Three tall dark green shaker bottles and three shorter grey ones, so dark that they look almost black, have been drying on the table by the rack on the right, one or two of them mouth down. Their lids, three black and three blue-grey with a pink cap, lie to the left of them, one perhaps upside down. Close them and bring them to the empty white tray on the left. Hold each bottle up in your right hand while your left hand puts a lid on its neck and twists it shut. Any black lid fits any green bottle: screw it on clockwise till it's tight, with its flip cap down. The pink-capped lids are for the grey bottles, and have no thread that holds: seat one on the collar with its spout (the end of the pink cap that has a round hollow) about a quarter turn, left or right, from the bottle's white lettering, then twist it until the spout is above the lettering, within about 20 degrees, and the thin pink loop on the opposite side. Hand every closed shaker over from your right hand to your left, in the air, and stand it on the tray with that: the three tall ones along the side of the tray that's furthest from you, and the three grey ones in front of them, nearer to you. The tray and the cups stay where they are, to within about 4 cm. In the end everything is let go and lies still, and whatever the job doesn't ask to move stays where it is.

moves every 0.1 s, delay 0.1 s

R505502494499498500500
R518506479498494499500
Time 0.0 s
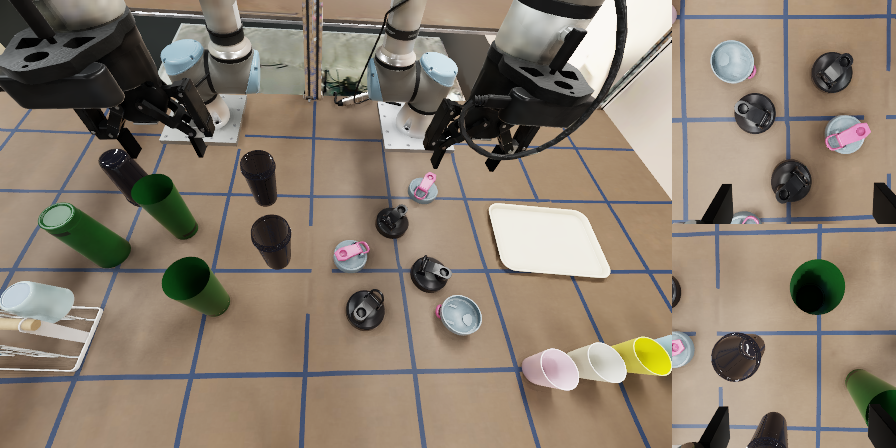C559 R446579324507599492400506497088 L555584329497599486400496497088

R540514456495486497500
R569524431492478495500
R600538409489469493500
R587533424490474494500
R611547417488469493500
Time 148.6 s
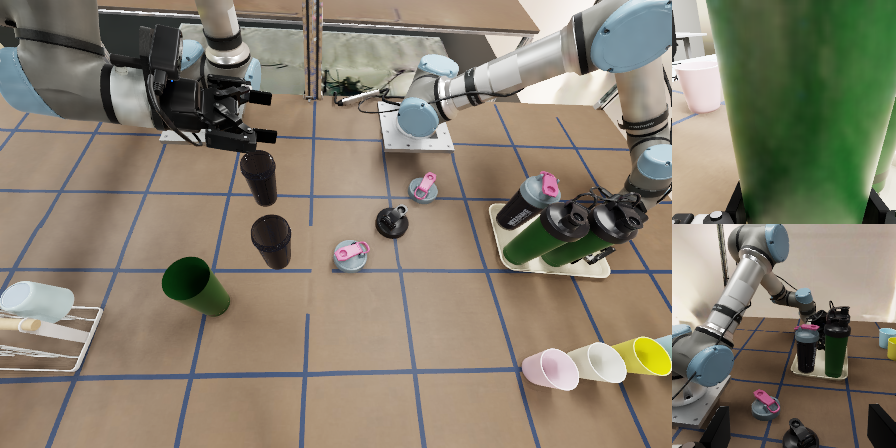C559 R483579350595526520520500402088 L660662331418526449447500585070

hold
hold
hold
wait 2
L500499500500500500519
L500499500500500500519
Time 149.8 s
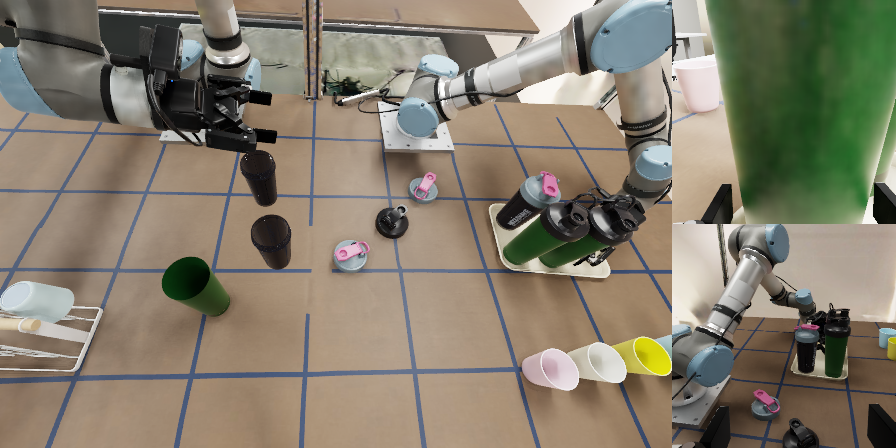C559 R483579350595526520520500402088 L660662331418526449447499585089

L537446522502500496500
L537434523506500490500
L536427522510500484500
L532422520513500479500
L530419518515500475500
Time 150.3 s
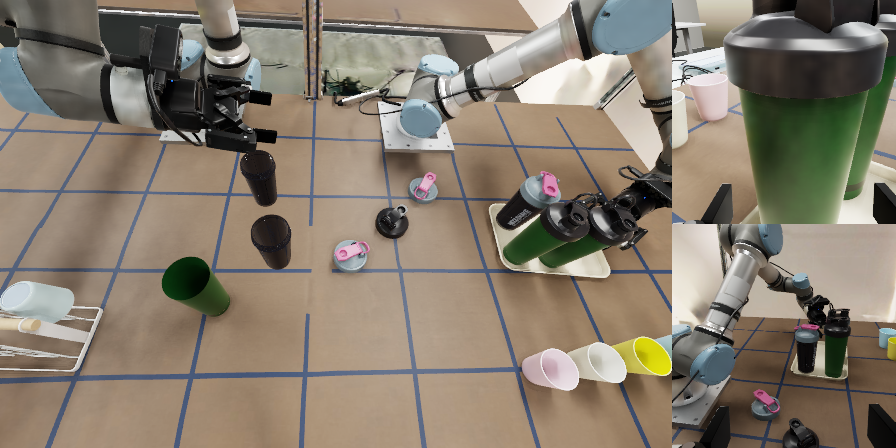C559 R483579350595526520520500402088 L670646337420534451447499585089

L527417516515500473500
L524415515516500473500
L521414513516500472500
L519414512516500472500
L517413511516499472500
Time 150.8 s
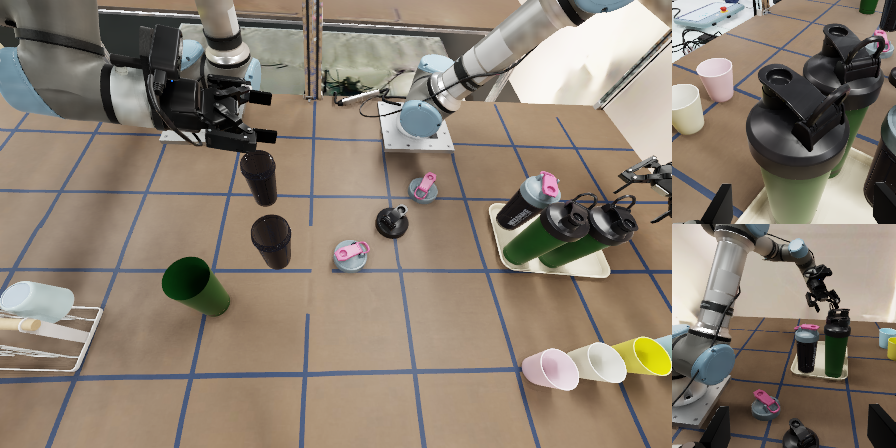C559 R483579350595526520520500402088 L677621342432561459448499585089

L516412510516499472500
L515412509516499472500
L514411508516500472500
L510432506512500479500
L507453504508500486500
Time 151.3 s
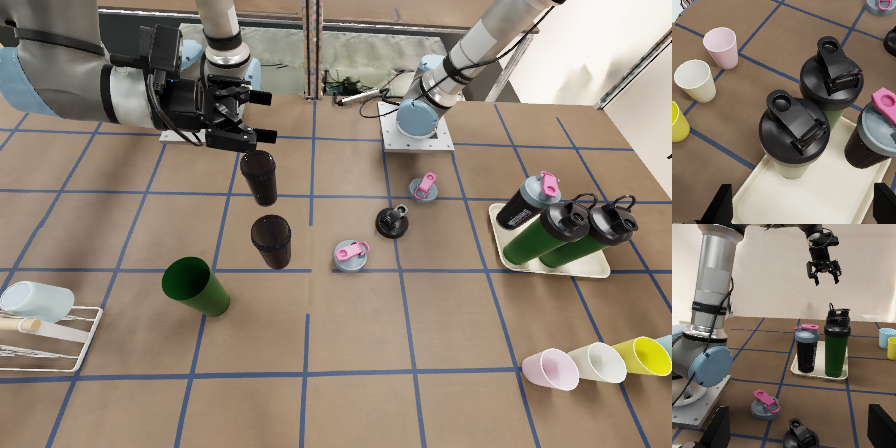C559 R483579350595526520520500402088 L682596345453583471447500585089

L504473503505500492500
L502486502503500496500
L501493501
L501496501
L501498500
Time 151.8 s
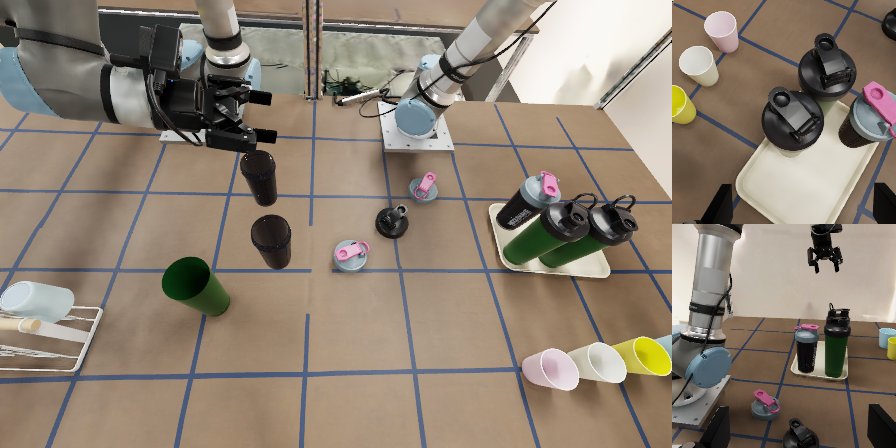C559 R483579350595526520520500402088 L683587346461589477447499585089

hold
hold
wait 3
R500500499500501499500
R499499494500504495500
R498498486500509490500
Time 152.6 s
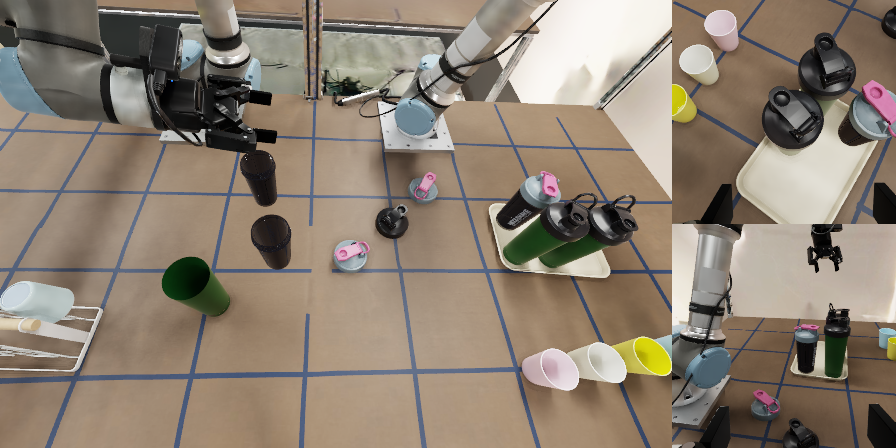C559 R483578350595525520520500402088 L684586346461589477447499585089

R494499474501516484500
R488501460501525480500
R478507446501534478500
R464517434500542479500
R449530425501549483500
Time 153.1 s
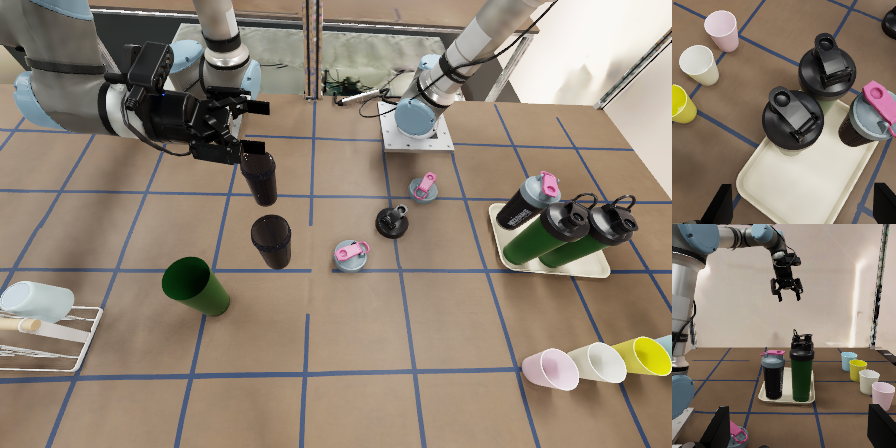C559 R481578341600509501501499400088 L684586346461589477448499585089

R432547422502555490500
R418564425504557498500
R432556445505544501500
R426568455508543507500
R423577467510540512500
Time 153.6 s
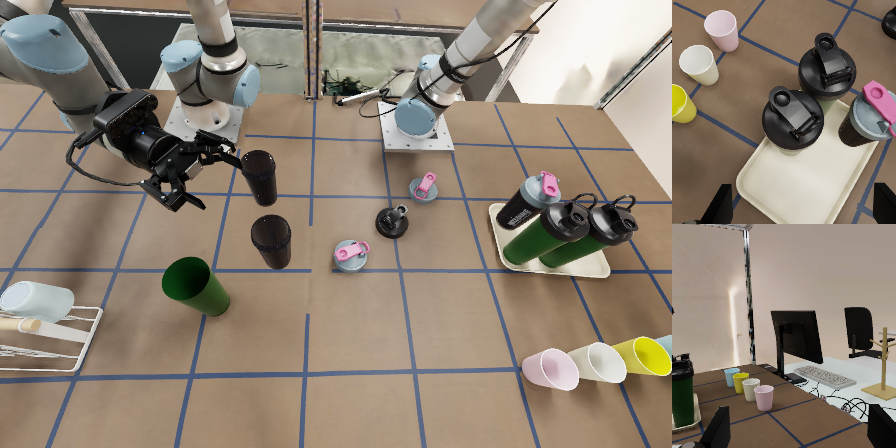C559 R463590319587499450450503413088 L684587346461589477447499585089

R419584477513539516500
R421586488515536518500
R430578497515530517500
R447561503512522514500
R465541504508514509500
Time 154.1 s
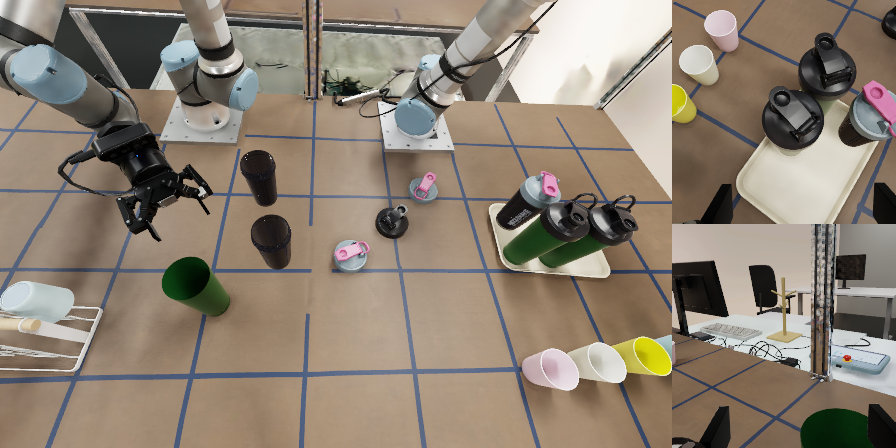C559 R440613312560518422420502440088 L684587346461589477447499585089

R480525504505507505500
R490513503503503503500
R496507502
R499504501
R500502500
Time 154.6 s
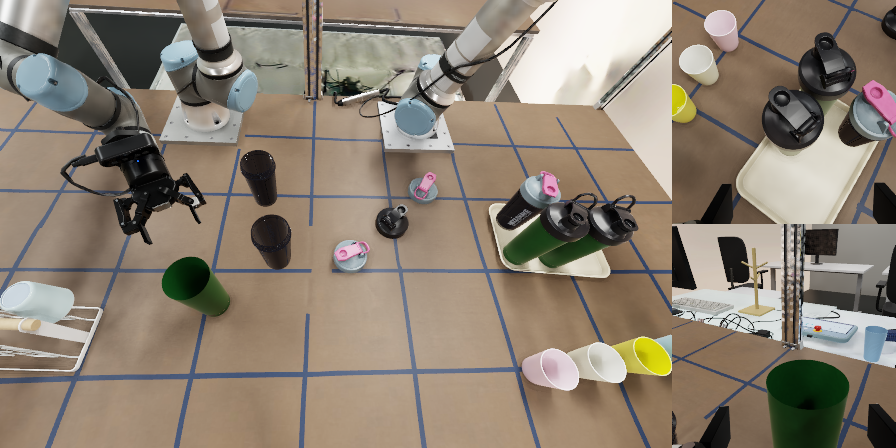C559 R433621313551526418415500447088 L684587346461589477447499585089

hold
hold
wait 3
R502506493
R505525476
R512551455
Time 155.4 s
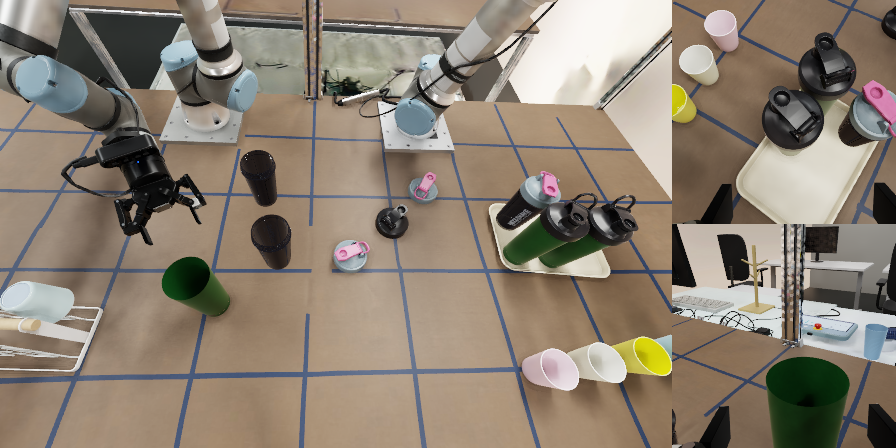C559 R433622312551526418415500447088 L684586346461589477447499585089

R520575439
R527588435
R528581444
R522560461
R514538477
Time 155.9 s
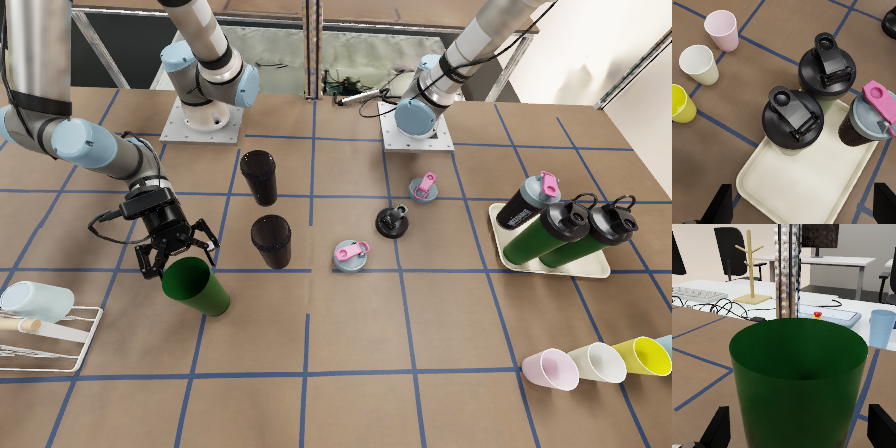C559 R439642296551526418415500447088 L684586346461589477447499585089

R508520488
R504510495
R502504498
R500502499
hold
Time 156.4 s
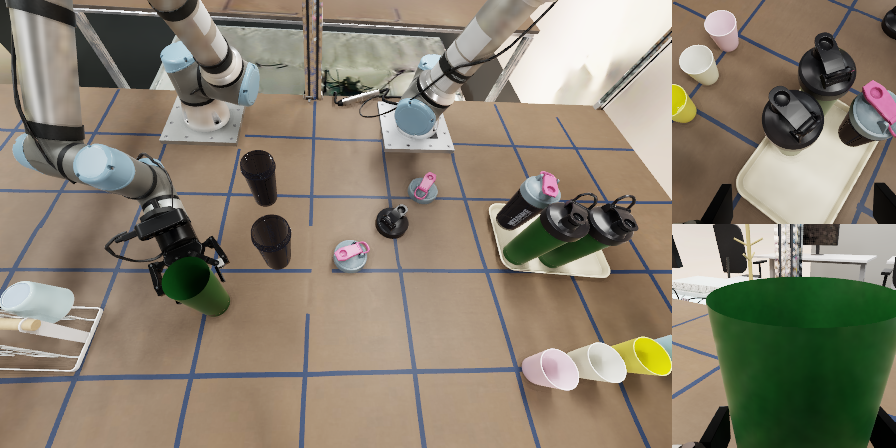C559 R442649292551526418415500447088 L684586346461589477447499585089

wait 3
L496501498
L486506492502500499500
L471513483504500499500
L450523474507500498500
L429532465510500497500
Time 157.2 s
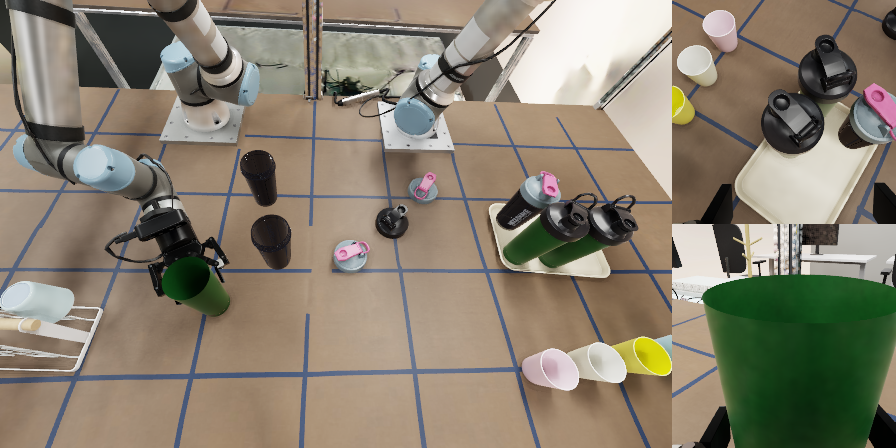C559 R441650292551526418415500447088 L681588344462590478447498585089

L408542460512500496500
L388550459514499494500
L408540469511499495500
L395545473512499493500
L382550479512499492500
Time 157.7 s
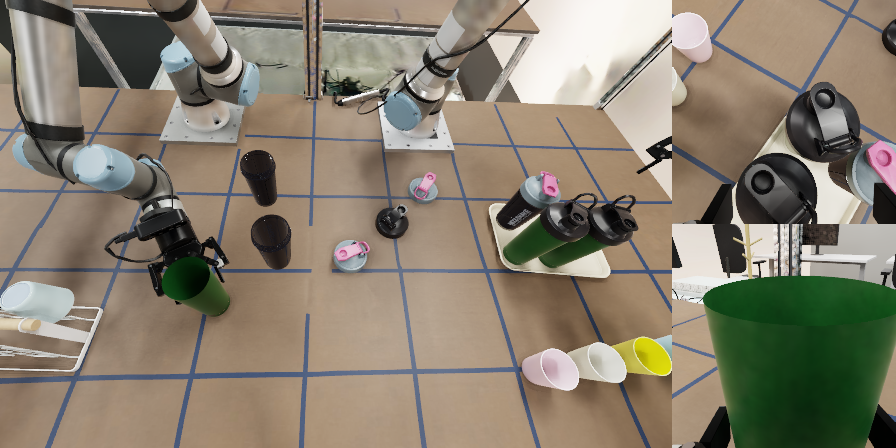C559 R441649292551526418415500447088 L655600332465593489447490584089

L404540485509499493500
L388547491509498491500
L377552500509497489500
L400542503507498491500
L388547512506497489500
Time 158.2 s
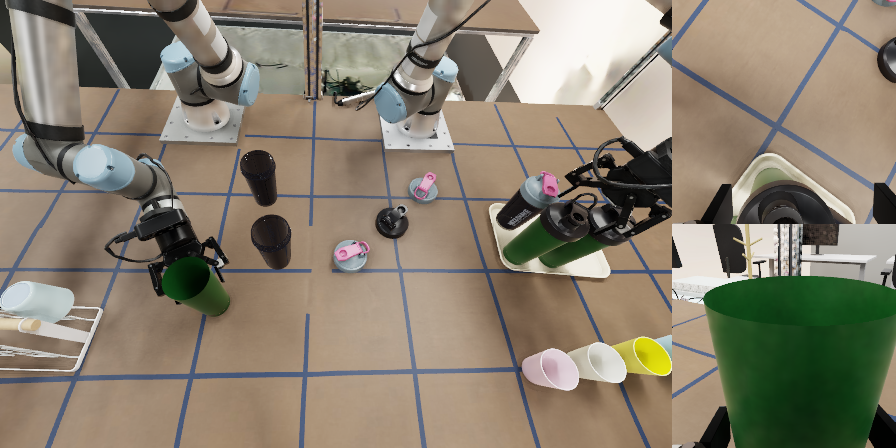C559 R441649292551526418415500447088 L622613328473596499444486582089

L381550523505497488500
L405541521504497490500
L398544531503497489500
L397546541502496489500
L394548551500496488500
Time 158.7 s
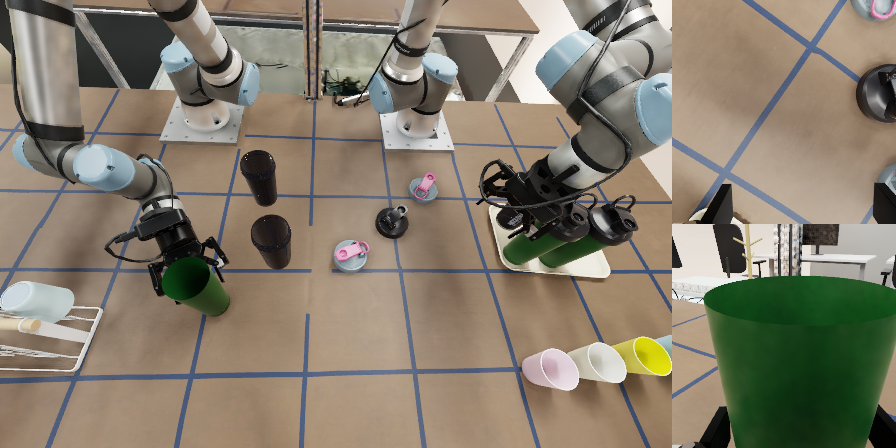C559 R441649292551526418415500447088 L590627333484599503440488579089

L418538543500497490500
L424536547498497491500
L433533548498497492500
L439531548497497492500
L448528545497497493500
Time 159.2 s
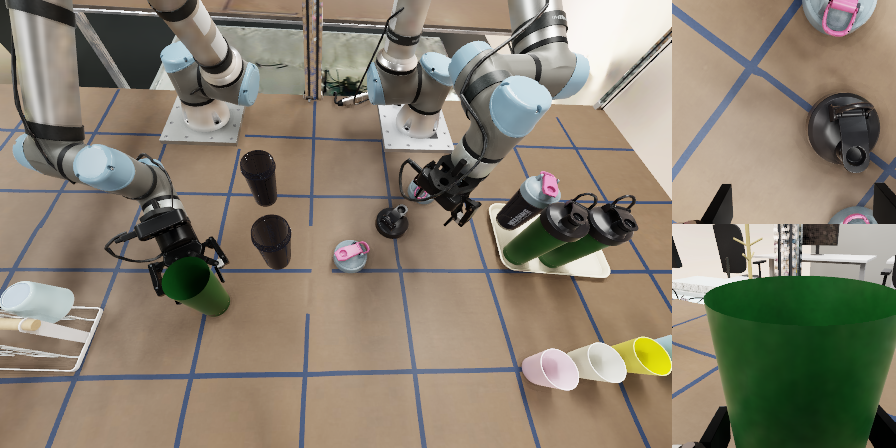C559 R441649292551526418415500447088 L564639346495600503437494577089

L462521535497498495500
L475514524498498497500
L486508514
L493504508
L497502504
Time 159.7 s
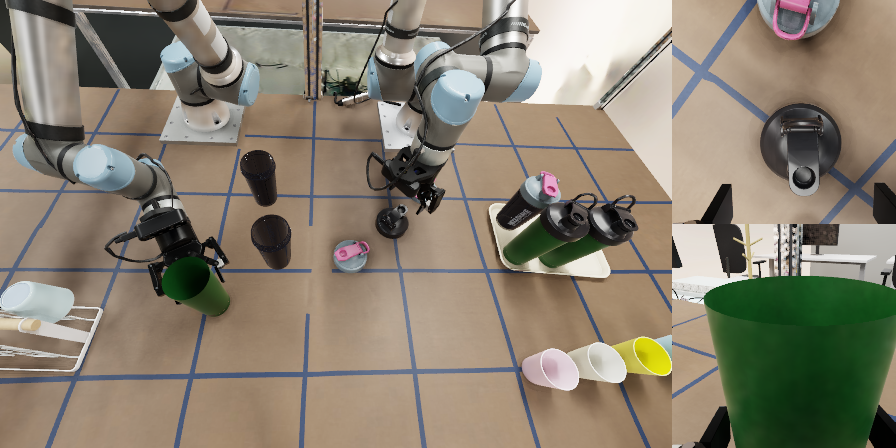C559 R441649292551526418415500447088 L553645356499600500435499576089

L498501502
hold
hold
hold
hold
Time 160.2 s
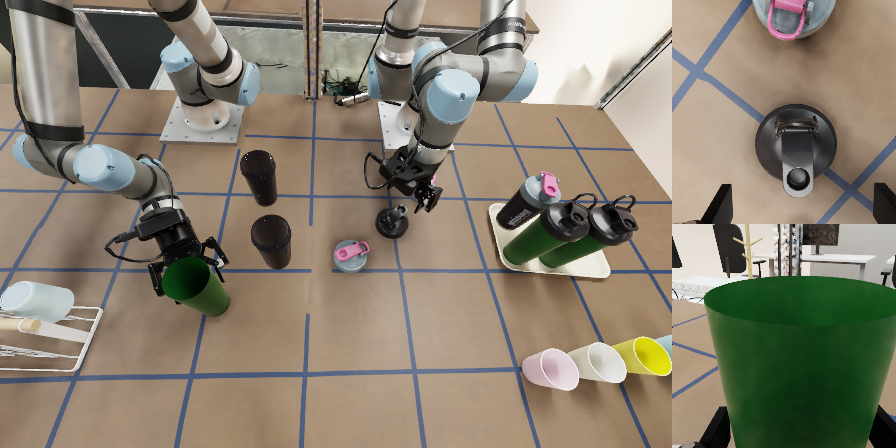C559 R441649292551526418415500447088 L552645356500600500434500575089

hold
L501511499
L500536499
L500560500
L500566502
L500553503
L500535503
L500520502
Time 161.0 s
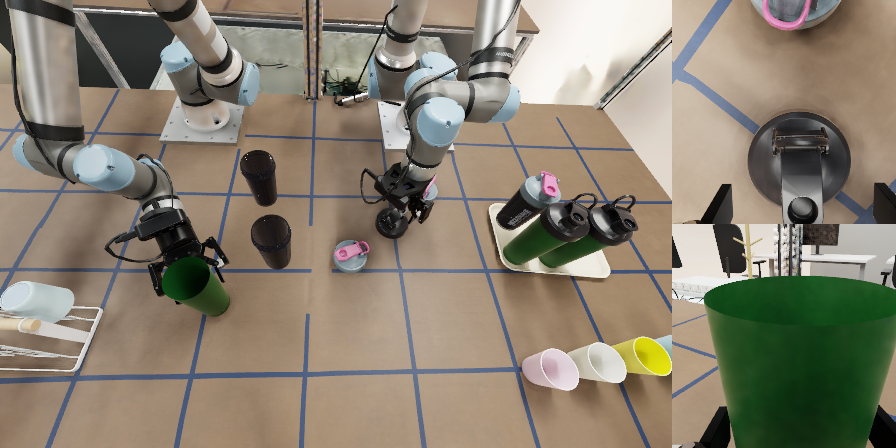C559 R441649292551526418415500447088 L552659356500600500434500575089

L500510502
L501505501
L501503501
hold
hold
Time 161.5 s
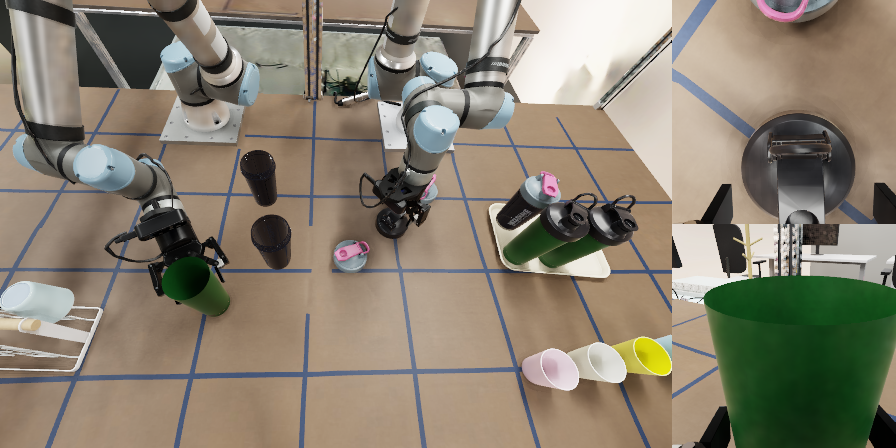C559 R441649292551526418415500447088 L552663357500600500434500575089

hold
hold
hold
R500500500500500500460 L499499500500500500460
R500500500500500500460 L499499500500500500460
R500500500500500500460 L499499500500500500460
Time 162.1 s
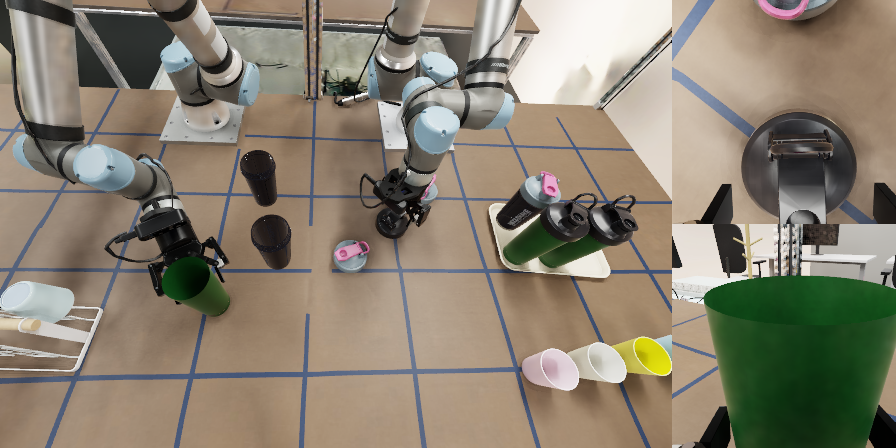C559 R441649292551526418415500447088 L552663357500600500434500575089

hold
R500500500500500500460 L499499499500500500460
R500499500500500500460 L499498499500501500460
R500499500500500500460 L500499499500501500460
R500499500500500500460 L500499499500500500460
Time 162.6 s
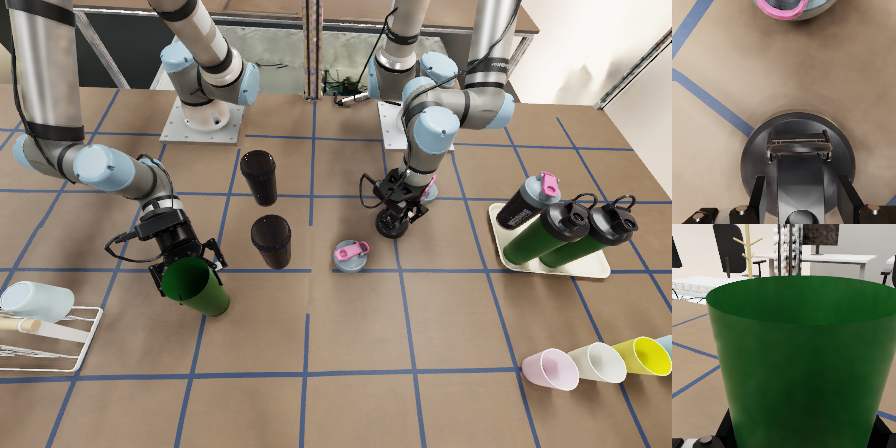C559 R441649292551526418415500447076 L552663357500600500434499575046

R500490500 L499482500500501500460
R500481500 L499465500500501500469
R500468500 L495443501500502500470
R500458499 L491427501500503500470
R500452499 L487416502500504500490
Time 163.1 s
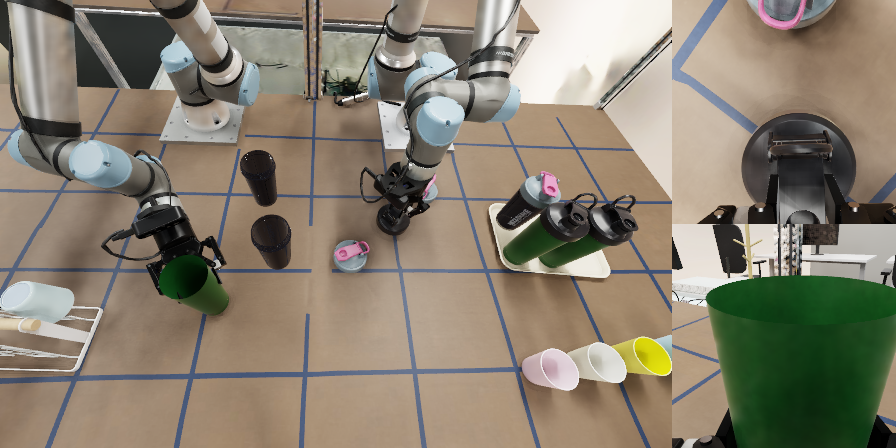C559 R441646292551527418415500447076 L552656357500600500435499576031

R500449499 L483410503500505500490
R500460500 L486430503500505500490
R501459500 L485429503500505500490
R501458500 L484427503500506500490
R500454500 L482419503500506500490
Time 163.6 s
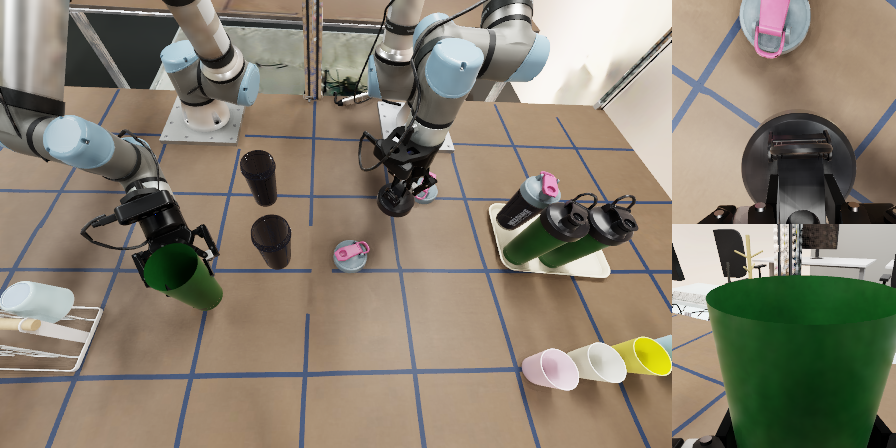C559 R441633292551527418415500447076 L547632357500600500439499579031

R500450500 L481413503500507500490
R500448500 L480409503500507500490
R500459500 L485430503500505500490
R500459500 L484429503500505500490
R500458500 L484427503500506500490
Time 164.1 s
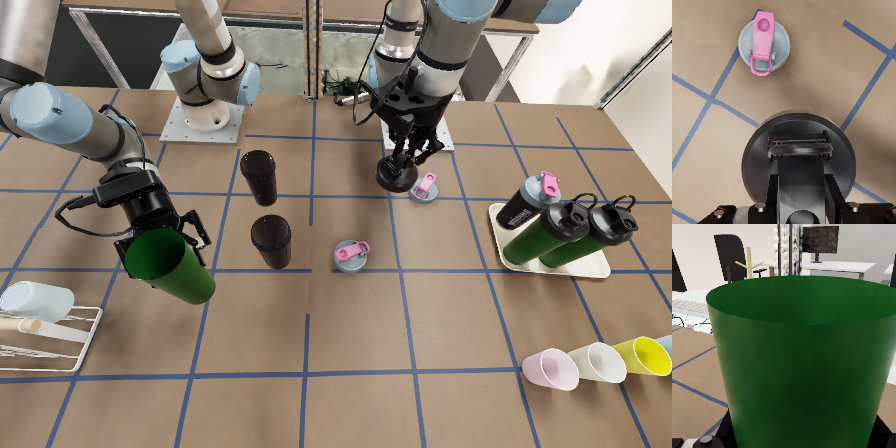C559 R441620292551527418415500447076 L542607357500600500444499583031

R500454500 L482419502500506500490
R500450500 L481413502500507500490
R500448500 L480409503500507500490
R500459500 L484431502500505500490
R500459500 L484431502500505500490
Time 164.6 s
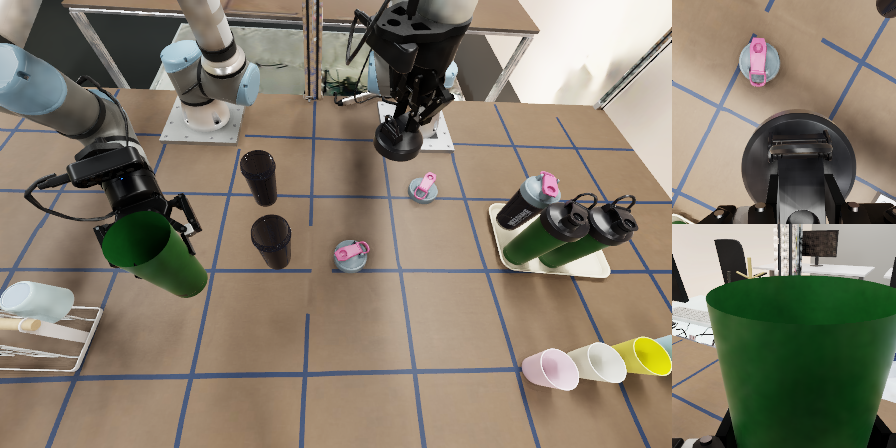C559 R441606292551527418415500447076 L536583358500600500450500587031

R500458500 L484429502500506500490
R500466500 L487444501500505499490
R500475500 L491460501500503499490
R500485500 L495478500
R500491500 L498490500
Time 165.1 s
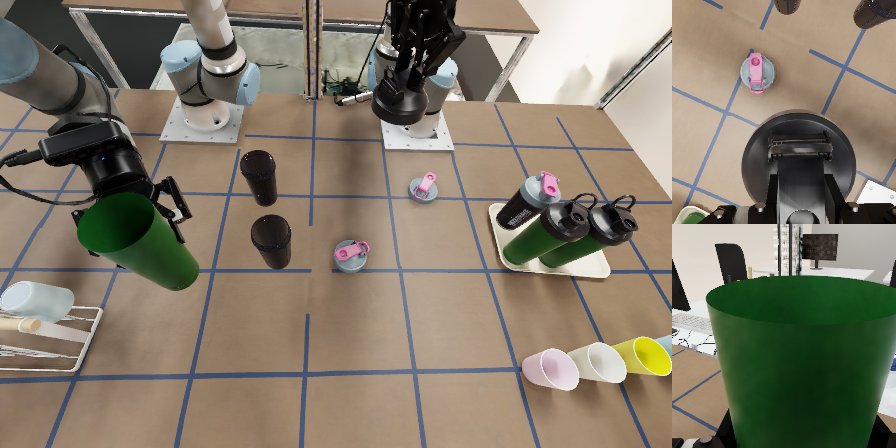C559 R441596292551527418415500447076 L532564359500600500454500589031

R500495500 L499496499
R500497500
hold
hold
hold
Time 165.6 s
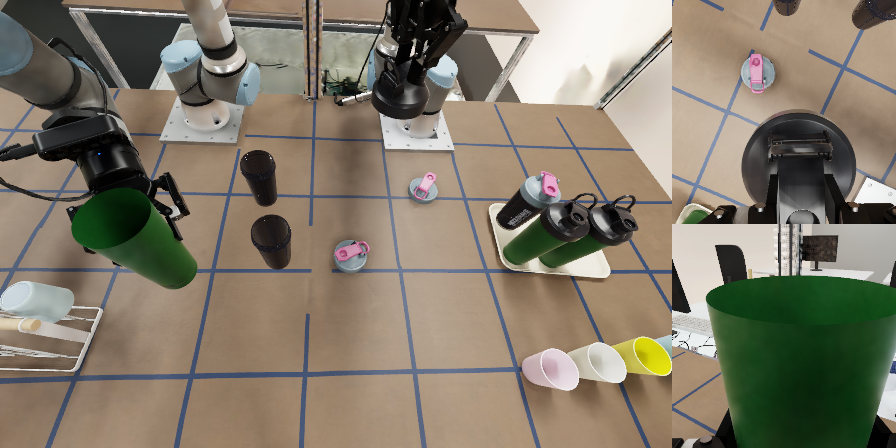C559 R441594292551526418415500447076 L531562358500600500455500589031

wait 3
R515504504500497500490
R552509518501486501490
R605516541502471502490
R598515539502473502490
R636518566502461503490
R606513554502469502490
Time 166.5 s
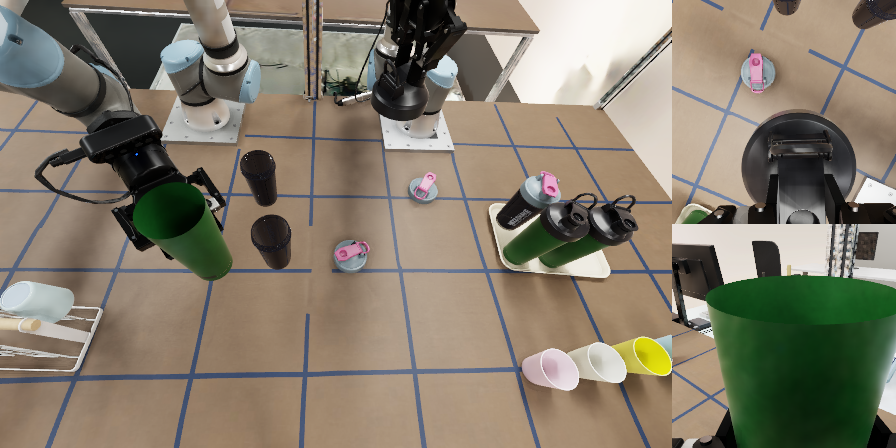C559 R459597298564528428426499433076 L531562358501600500455500589031

R636515584501458501490
R604511568501468501490
R626510597500459499490
R594507577500468499490
R605505599500462498490
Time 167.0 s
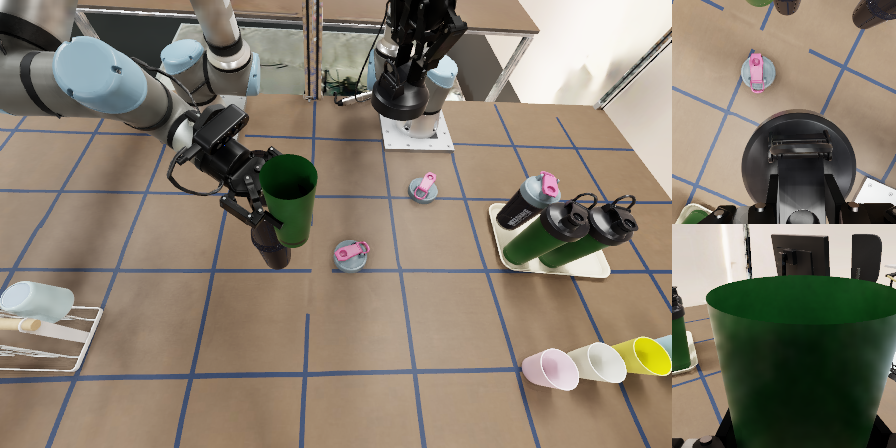C559 R495601320586529457456499410076 L531562358501600500455500589031

R577503577500472498490
R578502586500470497490
R563501575500475497490
R546500556500481498490
R529500537500488498490
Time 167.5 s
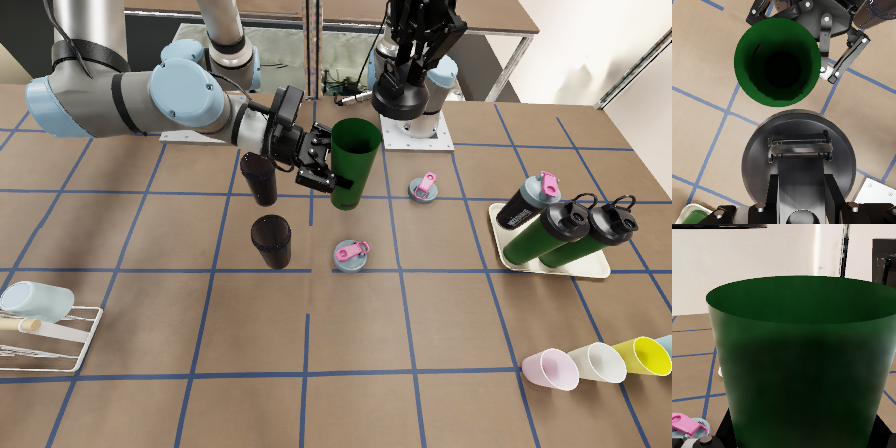C559 R520602346595527487486500401076 L531562358500600500455500589031

R516500520500493499490
R508500510500497499490
R504500505
R502500502
hold
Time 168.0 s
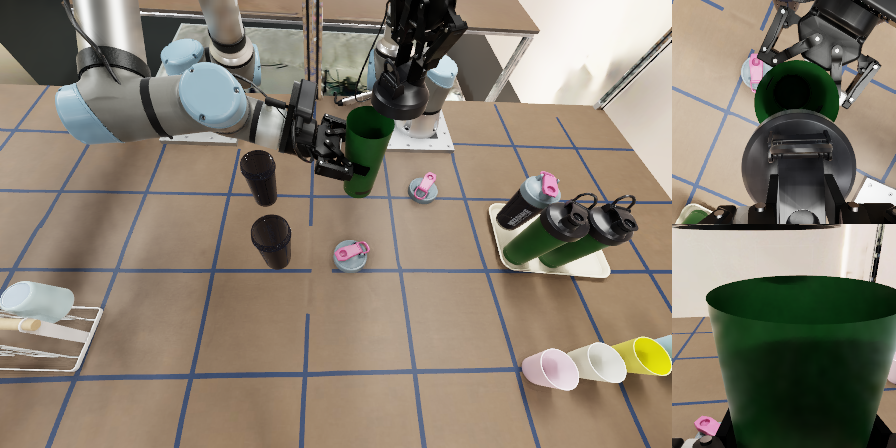C559 R526602353596526494494499400076 L531562358500600500455500589031

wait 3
L489506495
L469517485
L458524481
L462521483
L473516488
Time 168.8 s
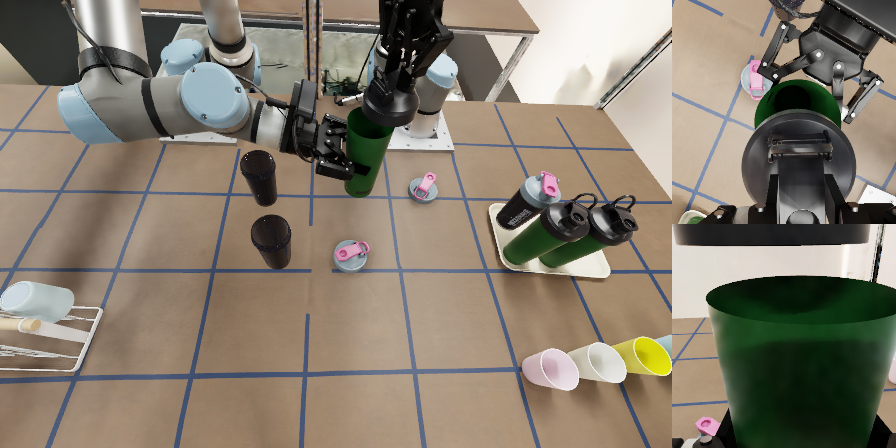C559 R526602353597525495494500400076 L526565356500600500455500589031

L484509493
L491505496
L495503498
L497502499
hold
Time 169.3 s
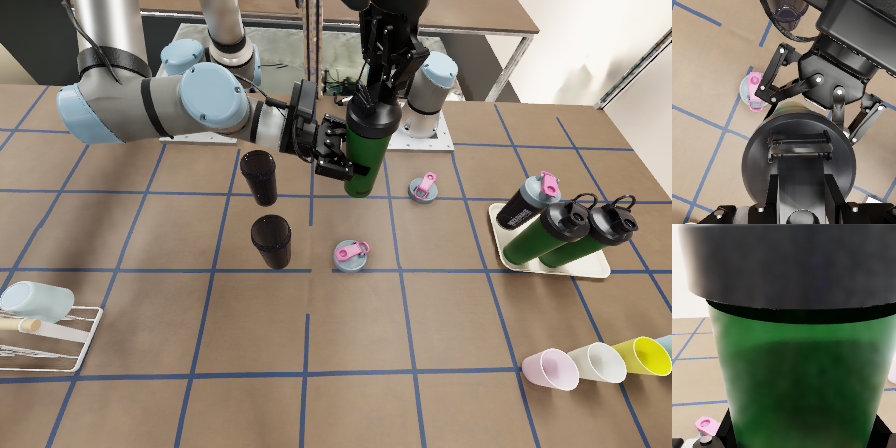C559 R526602353597526494494500400076 L521568354501600500455500589031

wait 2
L501501500
L501502500
L501503500
L501504500
L501504500
L501503500
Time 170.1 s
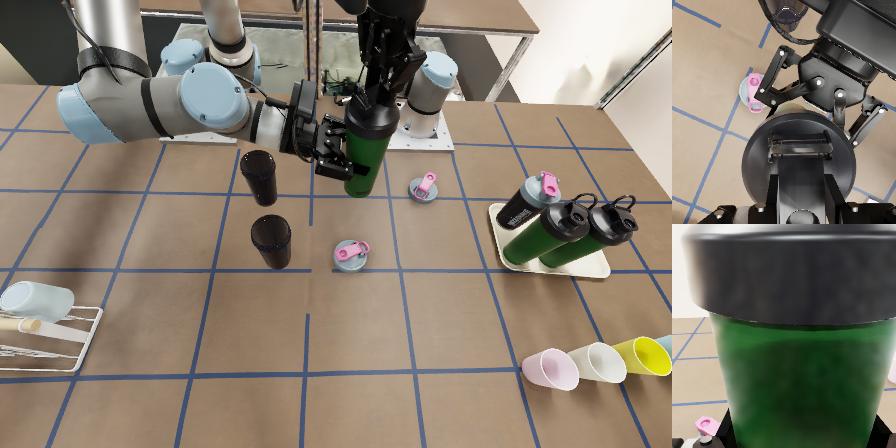C559 R526602353597526494494500400076 L521569353500600500455500589031

L501503501
L501503501
L501503501
L501503501
L501503501
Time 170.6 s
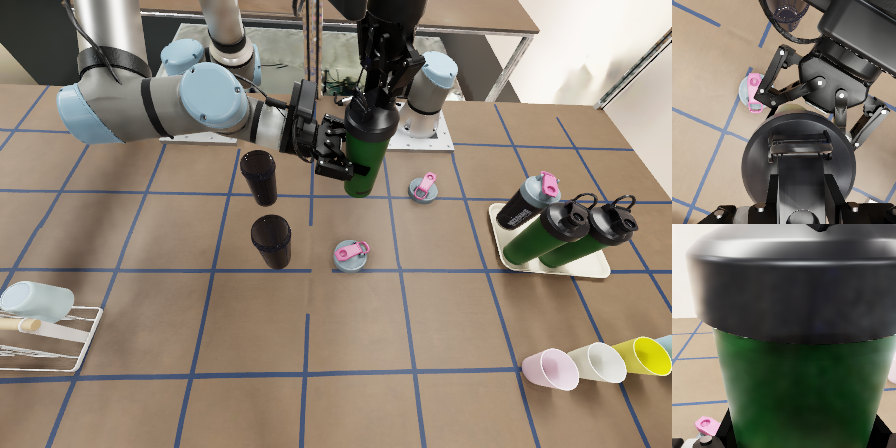C559 R526602353597526494494500400076 L521570353501600500455500589031

L501502501
L501503501
L500500500
hold
L500499500
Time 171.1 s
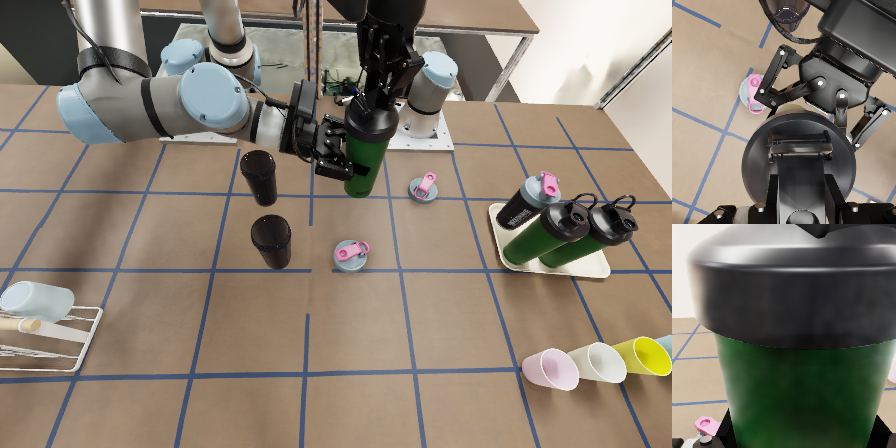C559 R526602353596526494494500400076 L521570353500600500455501589031

L500498500
L500498500
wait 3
L500500500
hold
L500502500
L500502500500510500490
L500503500500520500490
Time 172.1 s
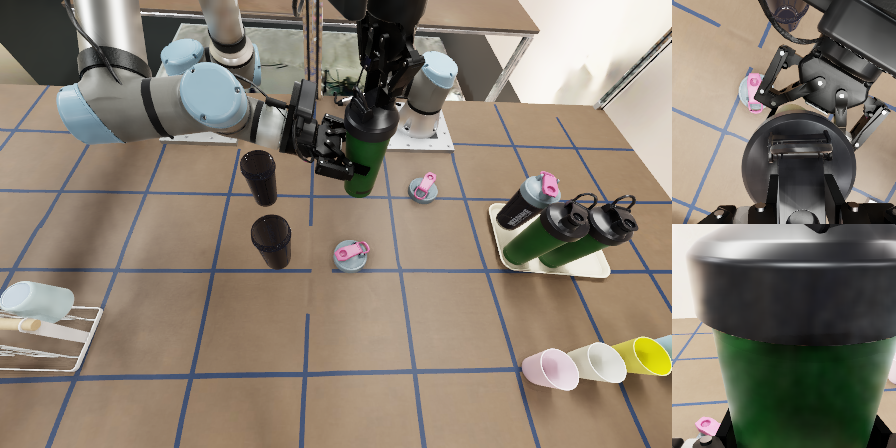C559 R526602353597525494494500400076 L521570353500600500455500589031

L500504500500530500490
L500504500500536500490
L500504501500539500490
L500504501500540500490
L500504501500541500490
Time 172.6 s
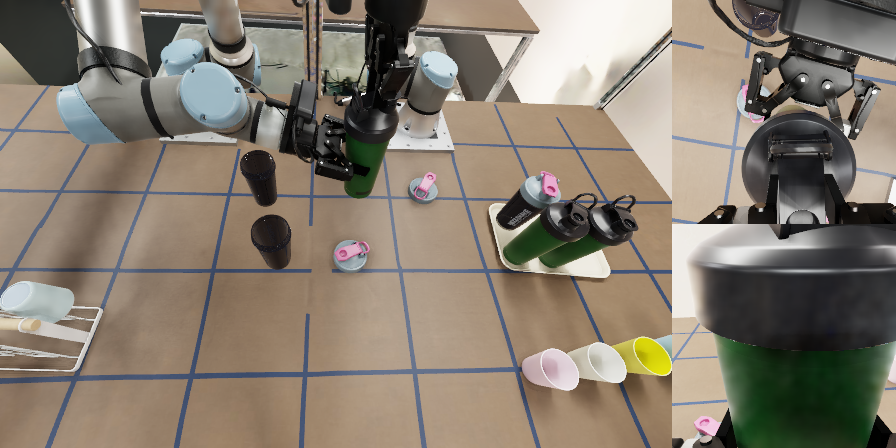C559 R526602353596526494494500400076 L520570353500600500483501598031

L501504501500541500490
L501503501500541499490
L501502500500541500490
L501501500500541500490
L501502500500542500490
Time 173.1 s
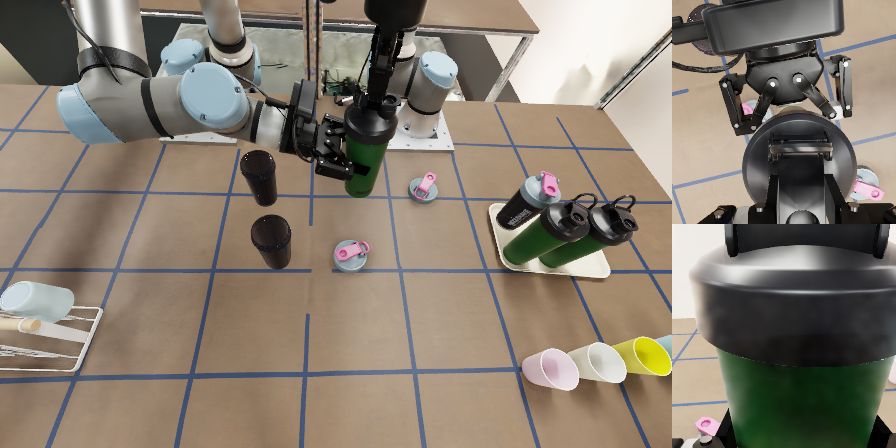C559 R526602353597525494494500400076 L520571353500600500525500597031

L501502500500542500490
L501503500500542500490
L501503500500541499490
L501503500500541499490
L501503501500541499490
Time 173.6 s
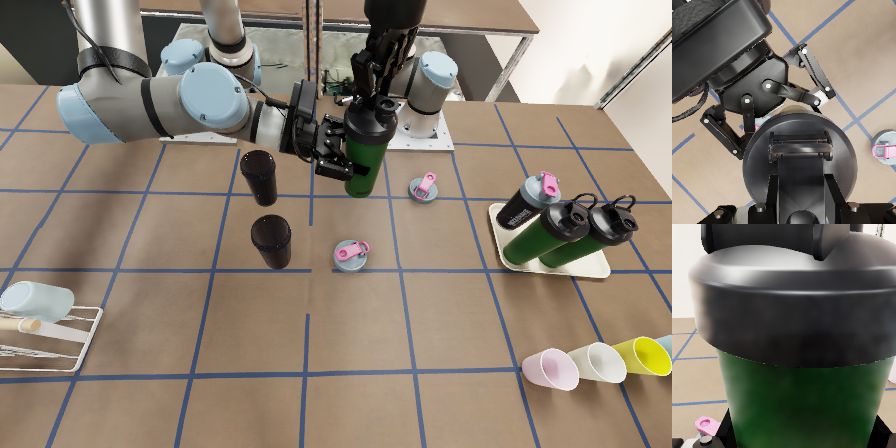C559 R526602353596526494494500400076 L520572352500600499564501577031

L501504501501541499490
L501504501501542499490
L500504501501542499490
L500504501501542500490
L500504501501541500490
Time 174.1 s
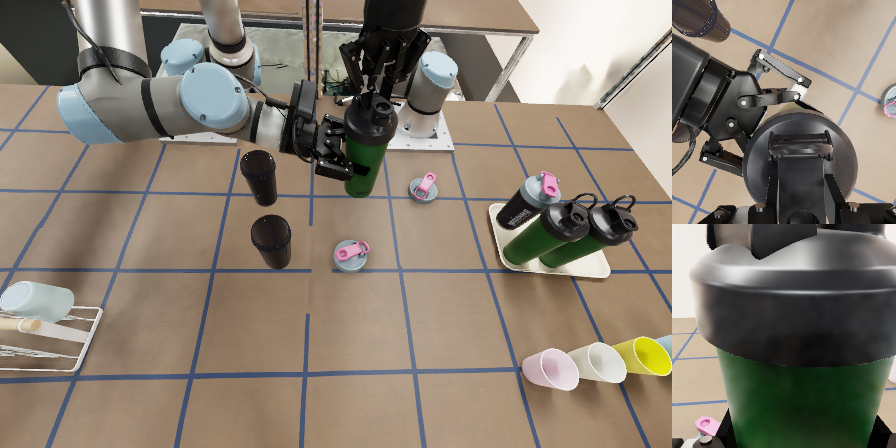C559 R526602353596526494494500400076 L520572352500600499590500543031

L500504501501541500490
L500504501501541500490
L501503501501541500490
L501503501501541499490
R500498500 L501503501501542499490
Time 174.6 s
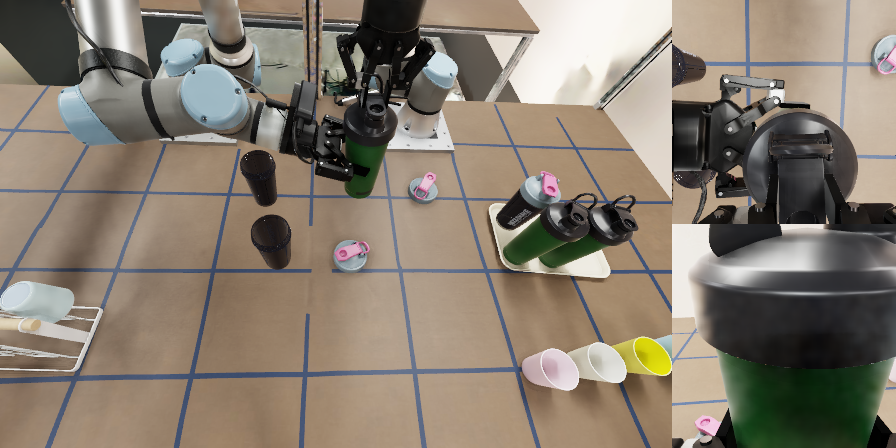C559 R526602353596526494494500400076 L520572352500600499600500500031

R500498500 L501503501500542499490
R500498500 L501503501500542499490
R500498500 L501503501500541500490
R500498500 L501503501501541500490
R500498500 L501503502501541500490
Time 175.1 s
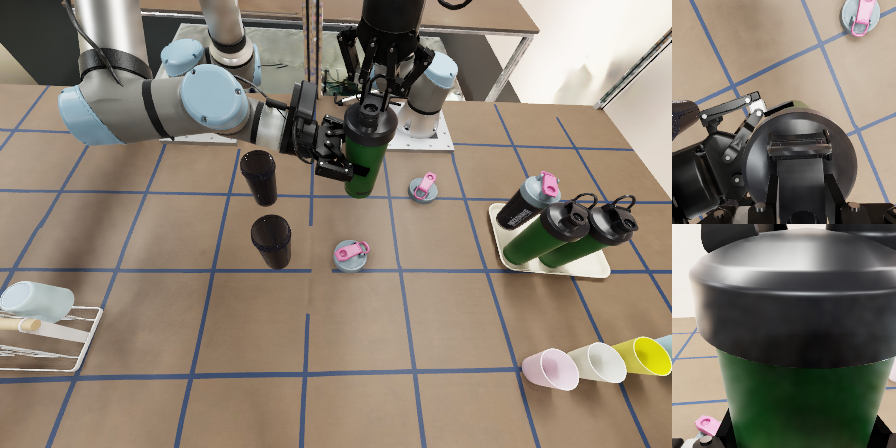C559 R526602353596526494494500400076 L519572353500600499591499458032

L500500500500500500468
L500500500500500500467
L500499500500493500466
L501498500500494500466
L501498501500497500467
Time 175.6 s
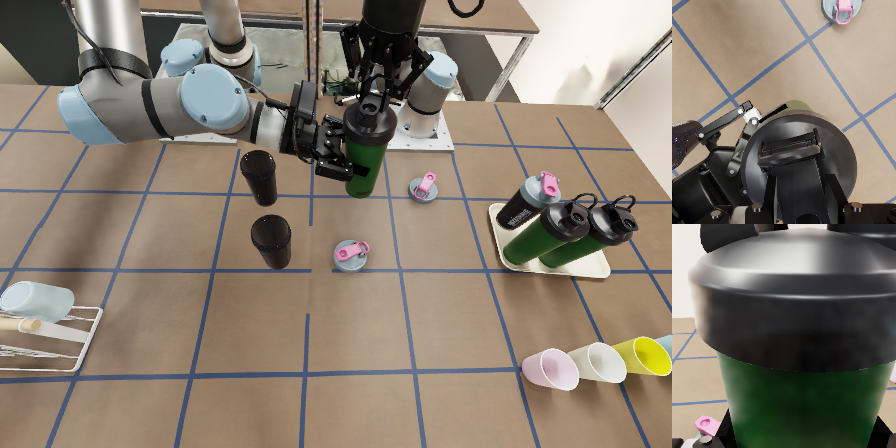C559 R526602353596526494494500400076 L519572353500600499584499445034

L501497501
L501497502
L500497503
L500498502
L500498502
